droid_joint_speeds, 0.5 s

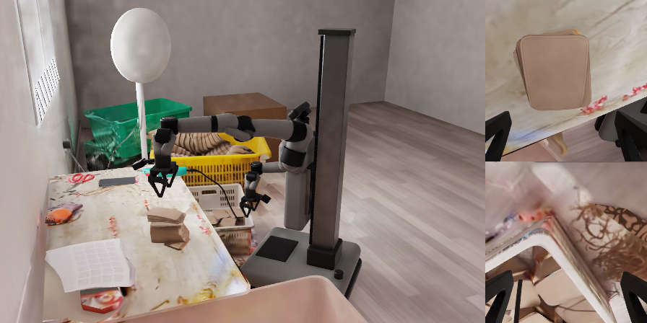R joints 8 52 -11 -126 -55 -63 -84, 343 -174 -240, -2 4 -100, 1 100 4, 89. L joints -105 42 -131 -18 56 63 -92, 353 583 189, 0 1 -100, 24 -97 -1, 89. Torso joints 142. Base. Camera -534 1878 859, 38 -86 -34, -91 -41 0

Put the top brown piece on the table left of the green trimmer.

[0.00, 0.00, 0.00, 0.00, 0.00, 0.00, 0.00, 0.01, 0.11, 0.19, 0.54, -0.23, -0.24, 0.03, 0.30, 0.01, 0.000, 0.000, 0.000, -0.002]
